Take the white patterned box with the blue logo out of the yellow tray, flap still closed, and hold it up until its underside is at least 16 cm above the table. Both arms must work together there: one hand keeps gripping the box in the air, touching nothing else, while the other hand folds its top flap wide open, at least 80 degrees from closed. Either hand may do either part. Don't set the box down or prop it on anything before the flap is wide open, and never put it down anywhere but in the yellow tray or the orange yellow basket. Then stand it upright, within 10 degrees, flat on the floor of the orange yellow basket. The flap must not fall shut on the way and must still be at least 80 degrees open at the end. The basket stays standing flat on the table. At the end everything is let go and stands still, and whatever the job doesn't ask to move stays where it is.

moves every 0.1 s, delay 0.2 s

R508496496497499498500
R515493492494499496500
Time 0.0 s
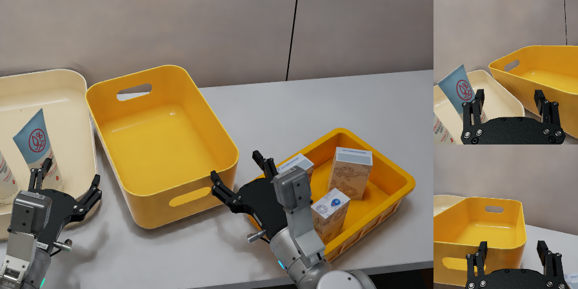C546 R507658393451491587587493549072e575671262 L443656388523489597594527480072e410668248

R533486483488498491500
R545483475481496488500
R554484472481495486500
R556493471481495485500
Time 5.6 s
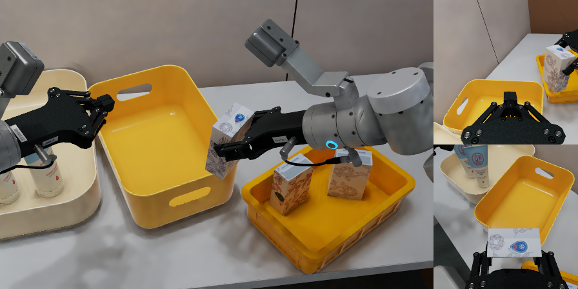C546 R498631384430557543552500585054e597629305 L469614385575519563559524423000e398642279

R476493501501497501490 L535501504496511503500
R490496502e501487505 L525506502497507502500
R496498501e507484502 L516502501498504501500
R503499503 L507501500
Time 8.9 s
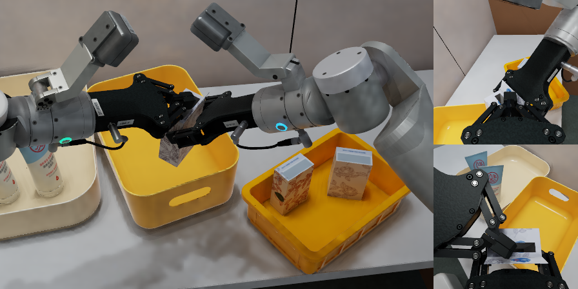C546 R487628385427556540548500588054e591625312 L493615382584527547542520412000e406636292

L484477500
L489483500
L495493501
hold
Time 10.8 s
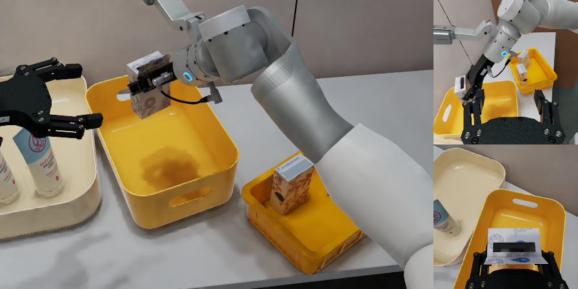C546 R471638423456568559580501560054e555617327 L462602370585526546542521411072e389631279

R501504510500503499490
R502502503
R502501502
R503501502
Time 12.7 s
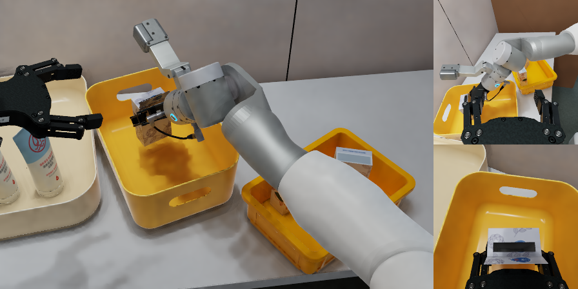C546 R471668428460569561584500555054e547624326 L462602370585526546542521411072e389631279

R499515498
R499510498
R499508498
R498505498
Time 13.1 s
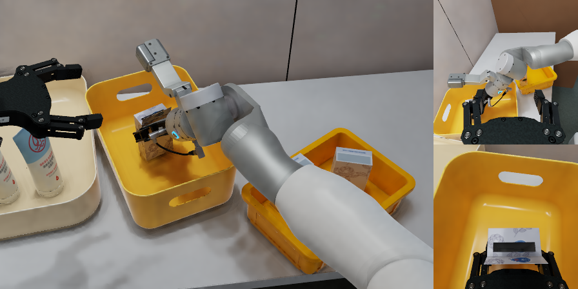C546 R471673428460569561584500555054e547627325 L462602370585526546542521411072e389631279

R498503498
R499503498
R499503499
R499503499
R499502498
R500502498
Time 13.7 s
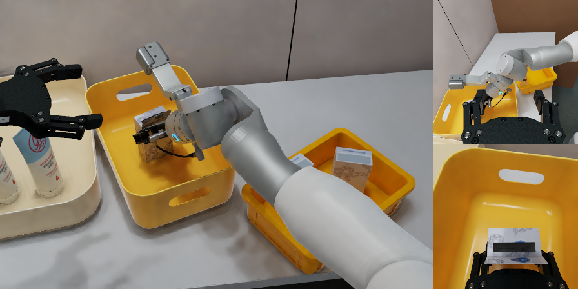C546 R470674428460568561584500555054e547627325 L462602370585526546542521411072e389631279

R500502499
R500502499
R500502499
R500502499499500500519
R500502499499500500519
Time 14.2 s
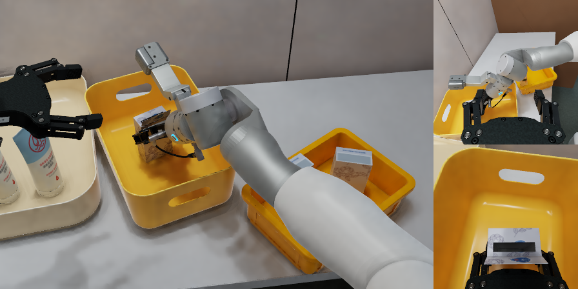C546 R470674428460569561584500555054e547627325 L462602370585526546542521411072e389631279

R500501499499500500515
R500498501
R500498501
R500498501
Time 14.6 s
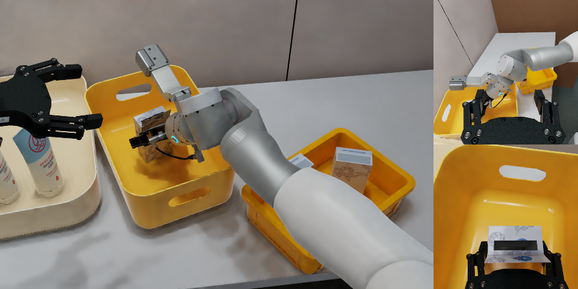C546 R470675428460569560583500555071e547627325 L462602370585526546542521411072e389631279

R500498501
R502494498
R505491494
R511483486
R515476478
R517465474
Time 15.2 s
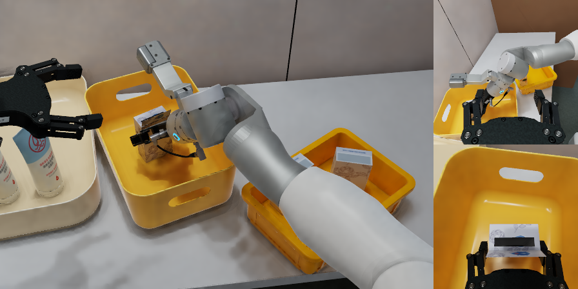C546 R472671425461570560584500555071e551628324 L462602370585526546542521411072e389631279

R518460472
R516460476
R514464480
R510475487e518490501
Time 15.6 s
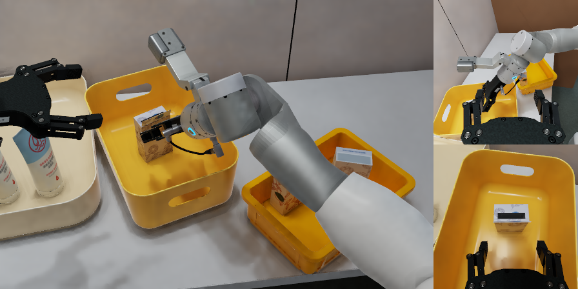C546 R479656414461570560584500555071e562630322 L462602370585526546542521411072e389631279

R506485492e517485503
R506492498
R502497500
hold
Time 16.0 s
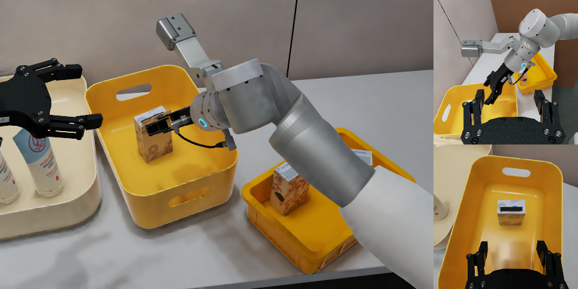C546 R482649410460569560583501555071e567628322 L462602370585526546542521411072e389631279

hold
hold
hold
hold
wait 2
